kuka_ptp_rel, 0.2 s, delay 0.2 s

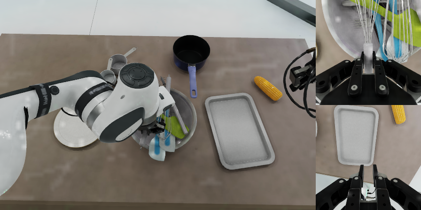R joints 15 -21 -11 -120 -5 100 -7, 450 -385 314, 0 0 -100, 24 -97 0, 20. L joints -21 -1 -27 -128 1 129 -33, 376 43 113, 0 0 -100, -22 -97 0, 19. Camera 143 -4 790, 45 1 -89, 3 -100 0

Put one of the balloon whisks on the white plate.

L: PTP_REL {A1 -0.10, A2 -3.82, A3 -0.02, A4 -0.17, A5 -0.64, A6 -1.27, A7 0.29}
L: GRIP(0.1)
